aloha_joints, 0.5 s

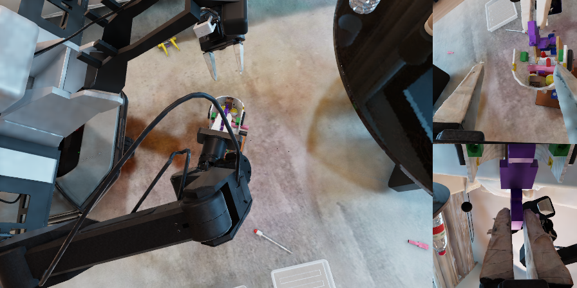R joints 30 116 -43 -75 40 130, 318 10 296, 21 95 -25, -98 21 0, 10. L joints -13 93 -34 -54 -53 86, 324 121 342, 21 -90 -38, -89 -1 -46, 70. Camera 298 -308 987, 0 33 -94, 100 0 0
[-0.226, 1.631, -0.599, -0.938, -0.924, 1.498, 0.69, 0.530, 2.030, -0.757, -1.304, 0.703, 2.266, 0.10]

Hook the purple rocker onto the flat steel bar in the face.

[-0.226, 1.631, -0.599, -0.938, -0.924, 1.498, 0.69, 0.512, 2.042, -0.756, -1.314, 0.722, 2.273, 0.00]
